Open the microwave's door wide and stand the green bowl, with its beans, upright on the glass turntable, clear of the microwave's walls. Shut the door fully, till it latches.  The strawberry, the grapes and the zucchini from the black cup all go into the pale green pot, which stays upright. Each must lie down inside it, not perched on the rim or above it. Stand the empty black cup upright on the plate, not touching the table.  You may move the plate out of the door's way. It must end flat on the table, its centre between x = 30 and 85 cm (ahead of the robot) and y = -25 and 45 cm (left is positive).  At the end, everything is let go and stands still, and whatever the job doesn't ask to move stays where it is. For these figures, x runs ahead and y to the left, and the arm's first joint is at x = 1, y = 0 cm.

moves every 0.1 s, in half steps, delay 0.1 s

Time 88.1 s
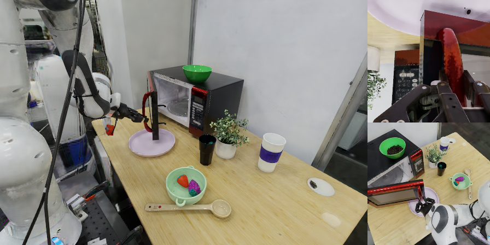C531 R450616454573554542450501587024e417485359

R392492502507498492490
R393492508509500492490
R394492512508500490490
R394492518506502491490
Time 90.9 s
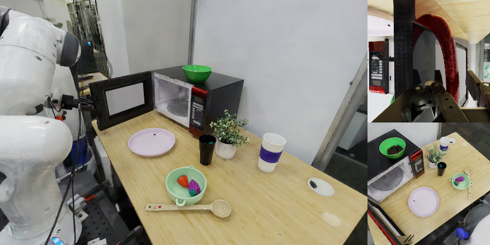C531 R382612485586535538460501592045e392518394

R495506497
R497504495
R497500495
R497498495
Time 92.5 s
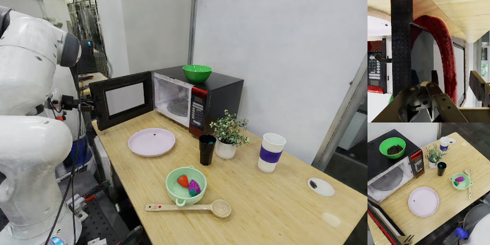C531 R382613484585534539458500591045e392518394

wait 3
R475502489
R450502476
R429498454
R417494436
R441480404
R467466382496504499500
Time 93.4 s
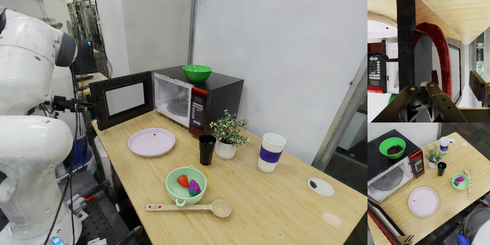C531 R371612478584535541456499590045e390515392

R524450374495500505500
R574434376492496510500
R619424385491490514500
R647422393488486519500
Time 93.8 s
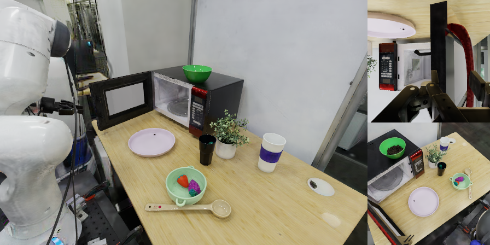C531 R373607462582540541455500589045e393504382

R657420410487486517500
R653416421486484513500
R650404448487482507500
R645394469488478502500
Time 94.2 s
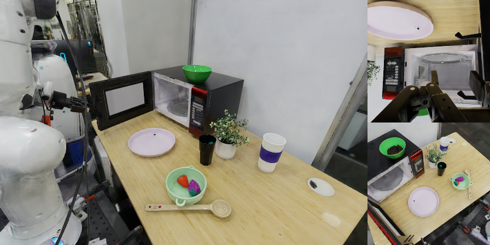C531 R396600452575551543449502586045e400485357

R642384503489478496500
R639378530489478494500
R632380554488478492500
R624384574488478490500
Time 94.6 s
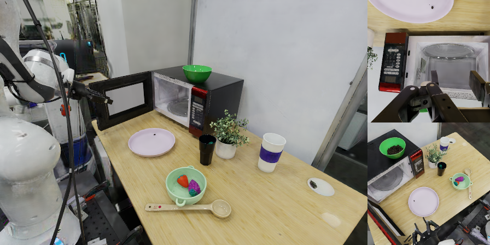C531 R419586453572552546442509581045e396478335

R623390587487476488500
R621394597487474488500
R622394605485474489500
R623394609487474488500
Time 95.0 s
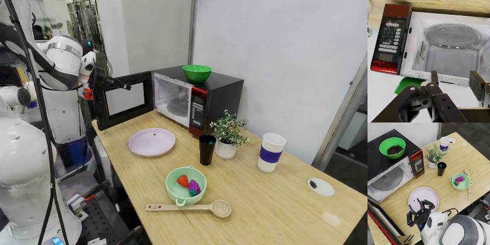C531 R439573461571552548436517575045e397478330

R626400614487476488500
R628410622488478490500
R634426629488480492495
R638436639490480492495
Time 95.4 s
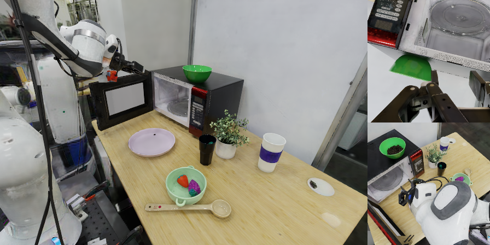C531 R458559472569551551431526568044e403478335

R643454646492484493500
R646468651493486495500
R646484657496488499500
R647494661498490500500
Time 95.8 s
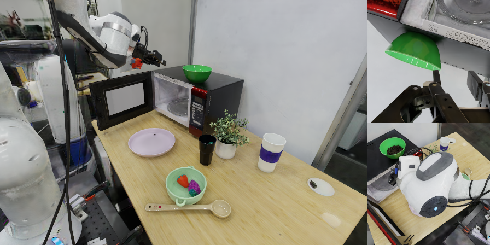C531 R478553486568551552429530564040e415481346

R629502646500492500500
R612504632500494500500
R573504601500494500500
R542498573
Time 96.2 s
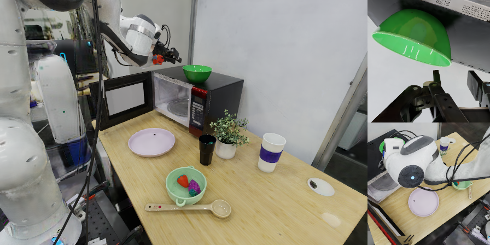C531 R495555501568551553428530563040e426487357

R523494550
R511490534
R508490529
R505494525
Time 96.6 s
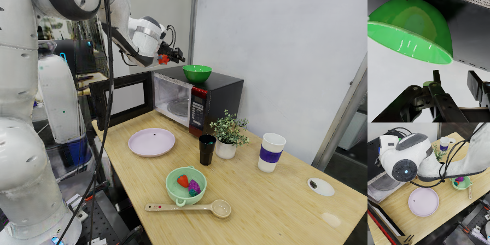C531 R497554504567551554428530562040e430490361

R505498523
R502504518
R501504512
R501504504
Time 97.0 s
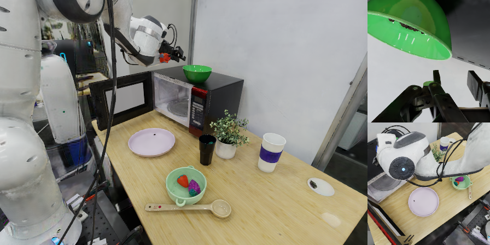C531 R497554507566551555427530561040e431491363

hold
R501498496
R501496494
R499496494
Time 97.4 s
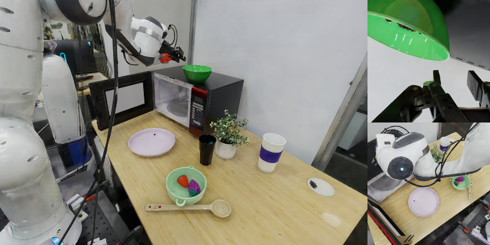C531 R497554508566551554427530561040e431491363

R499498494
R499498494
R499498494
R499498494
R499498494
R515518501
R531538510
R545558517
R551572528
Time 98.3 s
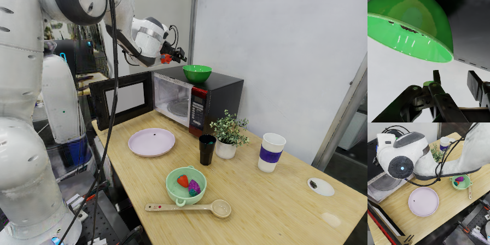C531 R500557507567552553427531561040e433493364

R548568535
R541558538
R528538535506498499500
R517518531508498498500
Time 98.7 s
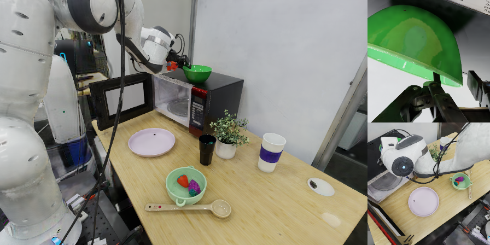C531 R506566508566553553427531561040e436496368

R509506525508500498500
R507502521506500499500
R504502518505500497460
R505504515505500497460
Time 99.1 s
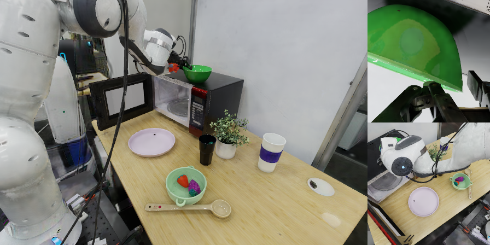C531 R506566510566552554427531561037e437498369

R505506513504500499463
R506508509502500500473
R503504505502500500483
R500502502500500500492
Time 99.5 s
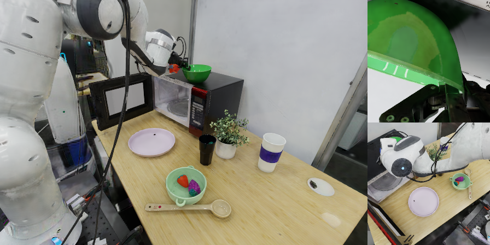C531 R507566512567551555427530561008e438499370

R498504500500500500493
R498504498500500500493
R498504498
R498504498
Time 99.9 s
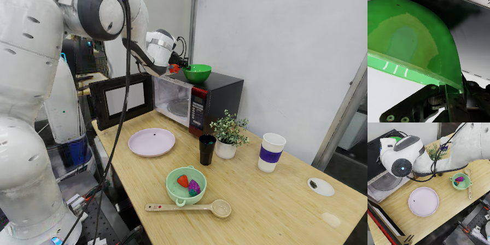C531 R507566512567550555427531561008e438499370

R498504498
R498504498
R498504498
R498504498
R498504498
R490480490
R480456482
R446450456
R412444431
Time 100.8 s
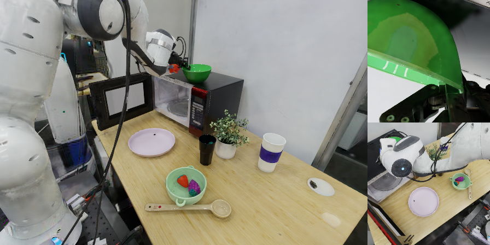C531 R506565512566550555427530561007e436497369

R384448404
R369452385499502496493
R367460373499504494493
R369464364498506492493
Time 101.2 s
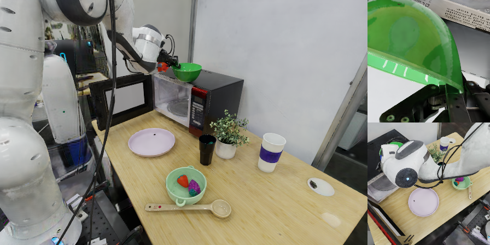C531 R488563504564552557425527560007e428490362

R375468363498506490493
R377468364499506488493
R379488374499502486493
R383508384501498485493
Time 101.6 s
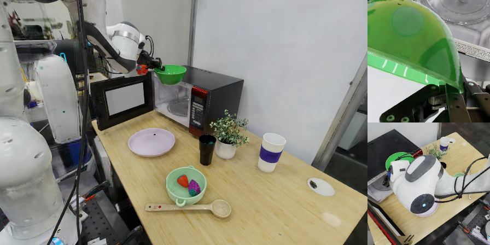C531 R468563491564552557425527560007e417482351

R399546409501492487493
R417576434501486487493
R437600462500482490493
R450614486500480490493
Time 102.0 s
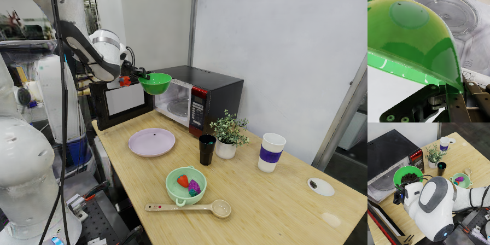C531 R452576481561550562421529554007e411480347

R458622505500480492493
R457628519503478493493
R467628538503478493493
R478624552503478495493
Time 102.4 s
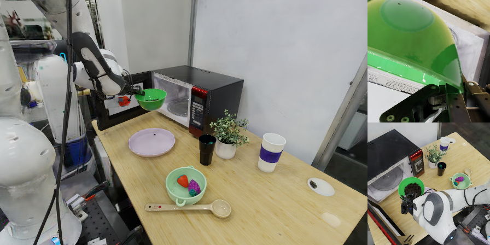C531 R445598480554550568416530545007e416484356

R508600578503482495493
R536578601503484495493
R566544617503490495493
R587522623503494495493
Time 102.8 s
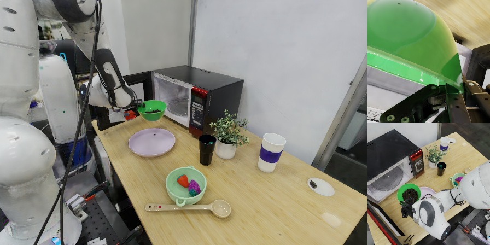C531 R445614489548549573412530537007e425493369

R599504622
R601496618
R600492616499496494493
R598490616497496495493
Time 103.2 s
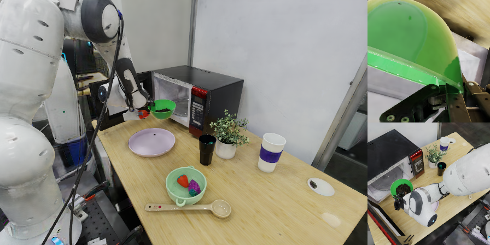C531 R459617504548548573412529539007e433503378

R598490616497496495493
R598492616497496497493
R600494616
R602494613
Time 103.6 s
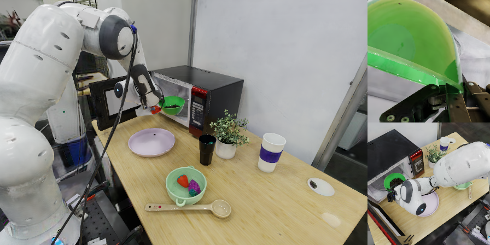C531 R471617518548548574412530538007e439514384

R601496611
R599498612
R578508590
R557516568
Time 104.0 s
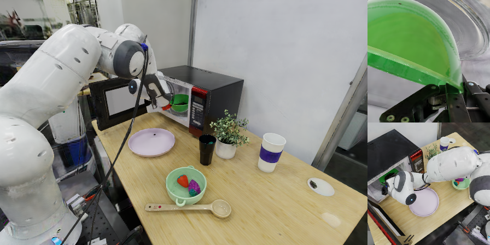C531 R483620531548549573412530538007e444528390

R536520545
R524518534
R516500527
R512496518
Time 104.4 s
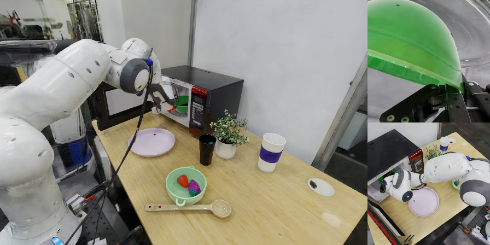C531 R487624536548548574412531538008e445537393

R510498510
R509498506
R509498504498498498528
R509500504498498498528
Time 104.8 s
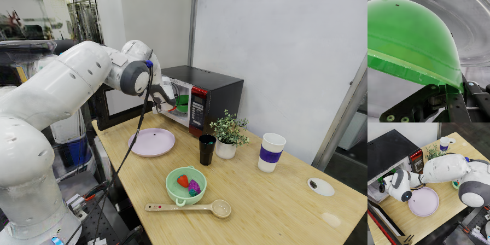C531 R487624536548547574412531537009e445539393

R509498502498498498526
R509494502498500500517
R506488501500500500508
R504488499
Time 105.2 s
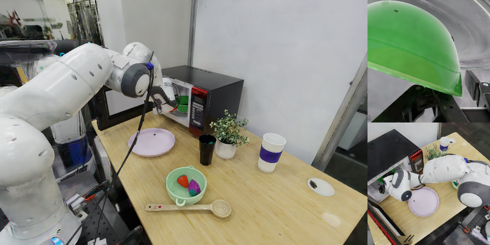C531 R488625537548548574412531537035e446540394

R502490500
R500492498
R498494498
R497496497
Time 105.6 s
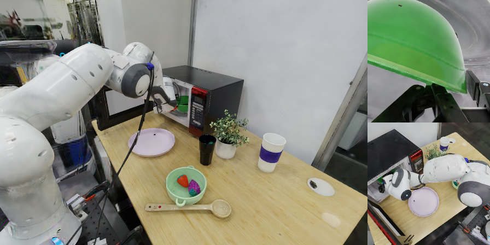C531 R488624537548548574412531537035e446540393

R497496497
R499498496
R499498496
R499498496
R499498496
R499498496
R499498496
R499498496
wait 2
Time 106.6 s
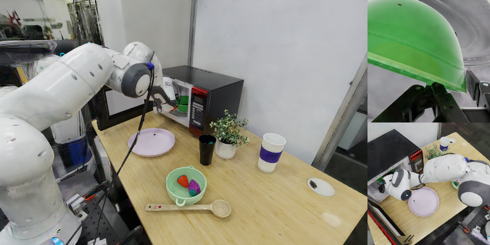C531 R488624537548548574412531536035e446540393

hold
hold
hold
hold
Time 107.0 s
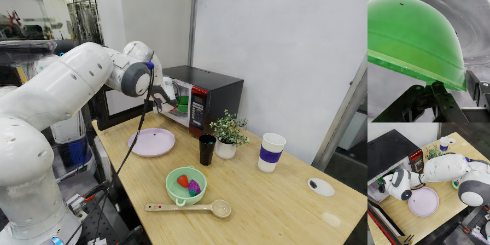C531 R488624537547548574412532536035e446538393

hold
R489482488
R478466472
R466448456
R459434443
R447440413
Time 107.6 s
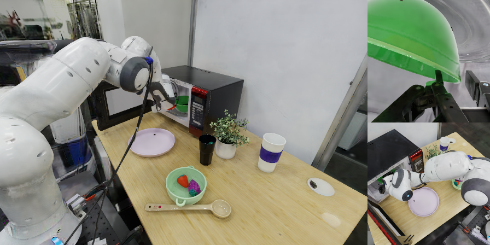C531 R484619534547548574412531535035e445531390

R439452384
R429468358
R426478342
R424480334
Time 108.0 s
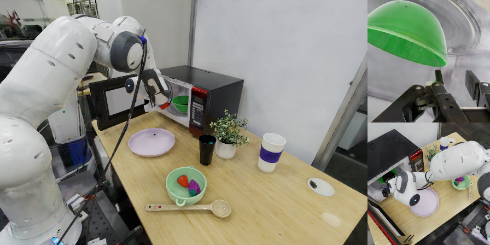C531 R474615519546548575411531535035e442515383

R424478334
R421474339504508499500
R418468344506512499500
R407466352512518499495
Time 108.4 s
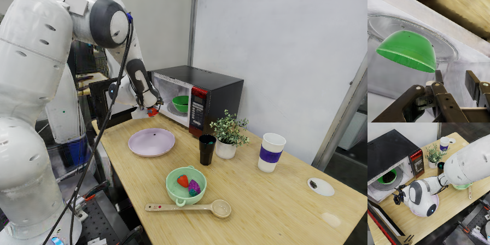C531 R461615496547549573412531536035e435500372

R400464358515524501495
R391464364519534504491
R383462371521542504495
R374460379526546505490
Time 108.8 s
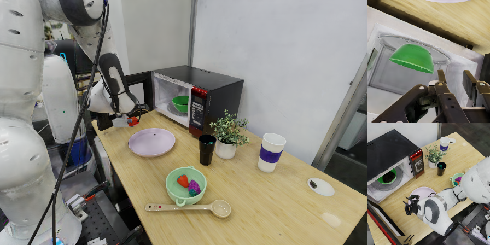C531 R445615475555546570416527548025e424490364

R370460387528548504493
R369462391530548506489
R369464395530548508494
R364470400528548508490
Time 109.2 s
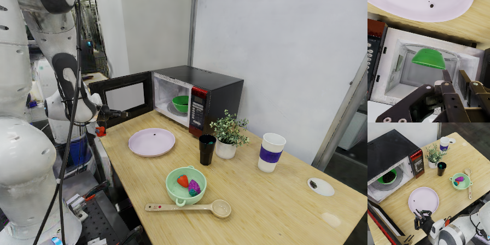C531 R426612456569539561430518569012e411486361

R358476407527548511495
R341484434525546511490
R325496457521544514495
R316514508513536514495
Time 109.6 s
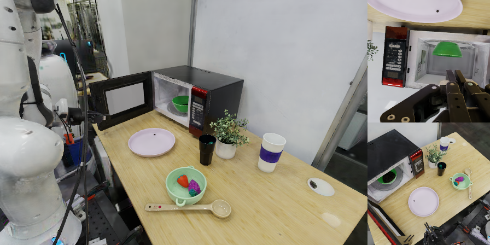C531 R407605441580530552444506583002e402487363

R314530548505532515500
R326544584497526515500
R338554604493524514500
R358558622488520511500
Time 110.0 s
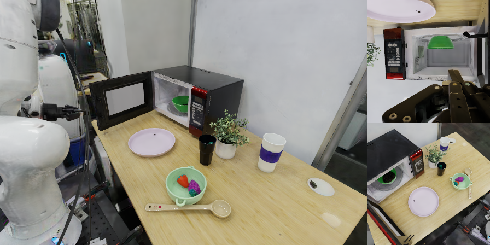C531 R382603449582529550449496586001e395496376

R369554636487518507500
R393548653486514503500
R412542666488512502500
R456542669488510501500
